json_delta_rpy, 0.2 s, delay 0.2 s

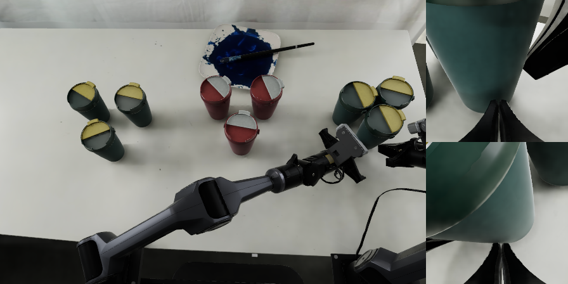R 319 -392 45, 46 54 -71, 43 -83 -35, 0. L 325 -327 34, 47 -78 -42, -86 -52 0, 0. Camera -2 -13 843, 38 10 -92, 6 -99 -8

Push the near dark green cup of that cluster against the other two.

{"right": {"position": {"x": -11.9, "y": 6.2, "z": 10.3}, "rotation": {"roll": -1.4, "pitch": 0.6, "yaw": 0.7}}, "left": {"position": {"x": -0.6, "y": 15.1, "z": 5.2}, "rotation": {"roll": 1.2, "pitch": 0.6, "yaw": 0.8}}}
